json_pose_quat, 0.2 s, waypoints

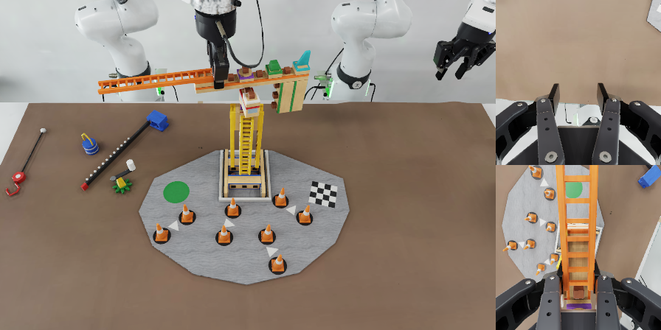R 455 -78 383, 1 -1 -100, -98 -19 -1, 32. L 354 505 316, 0 0 -100, 7 -100 0, 50. Camera 1055 -45 890, -59 4 -81, 3 100 3
{"right": {"position": [0.455, -0.078, 0.383], "rotation": [0.001, 0.770, -0.637, 0.010], "gripper": 0.032}, "left": {"position": [0.354, 0.505, 0.316], "rotation": [0.002, 0.999, 0.034, 0.000], "gripper": 0.050}}

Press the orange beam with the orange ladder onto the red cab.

{"right": {"position": [0.462, -0.072, 0.381], "rotation": [0.000, 0.778, -0.629, 0.006], "gripper": 0.000}, "left": {"rotation": [0.001, 0.999, 0.034, 0.000]}}
